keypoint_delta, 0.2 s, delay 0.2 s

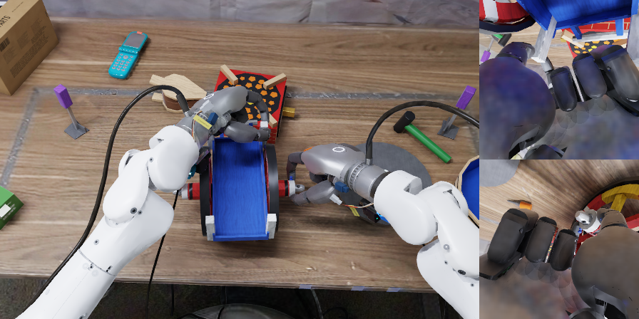R 111 762 452, -35 94 2, -2 2 -100, 27, tips -52 -142 238, -50 -180 238, -21 -141 139, -5 -146 136, 10 -155 126. L 60 696 550, 65 76 9, -16 2 99, 13, tips -42 152 224, -43 174 224, -19 147 133, 3 148 132, 18 156 121. Camera 848, 1 83 56, 100 -1 0

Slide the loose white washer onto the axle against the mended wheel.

R498500499500499515500499482t496508502i498495501m500500500 L501502499502500487498500512t500500500i500500500m500500500r500500500
